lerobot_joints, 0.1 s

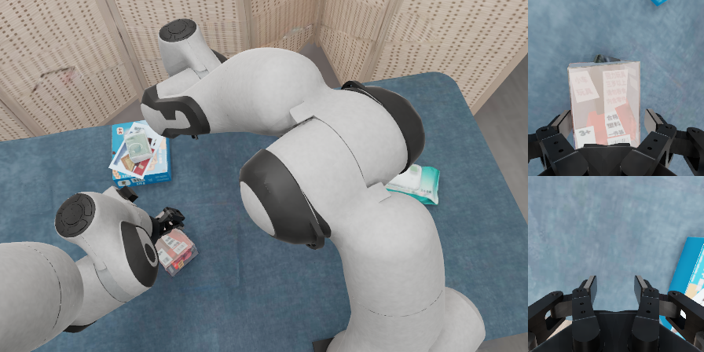R joints 21 29 1 -107 -1 134 148, 584 -17 96, -3 -2 -100, -18 98 -2, 44. L joints -29 -10 2 -170 -45 170 -58, 326 111 87, 14 -22 -97, 48 -84 26, 82. Camera 9 -48 999, 42 -9 -90, -20 -98 0
{"right_j1.pos": 21.2, "right_j2.pos": 28.7, "right_j3.pos": 0.7, "right_j4.pos": -107.5, "right_j5.pos": -1.3, "right_j6.pos": 134.4, "right_j7.pos": 147.6, "right_grip.pos": 52, "left_j1.pos": -29.2, "left_j2.pos": -10.3, "left_j3.pos": 1.6, "left_j4.pos": -170.2, "left_j5.pos": -45.4, "left_j6.pos": 169.8, "left_j7.pos": -58.5, "left_grip.pos": 96}

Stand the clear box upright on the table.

{"right_j1.pos": 16.6, "right_j2.pos": 21.2, "right_j3.pos": -2.1, "right_j4.pos": -122.7, "right_j5.pos": 1.1, "right_j6.pos": 143.9, "right_j7.pos": 144.1, "right_grip.pos": 56, "left_j1.pos": -13.4, "left_j2.pos": -3.1, "left_j3.pos": -10.6, "left_j4.pos": -165.2, "left_j5.pos": -8.0, "left_j6.pos": 165.0, "left_j7.pos": -92.7, "left_grip.pos": 96}
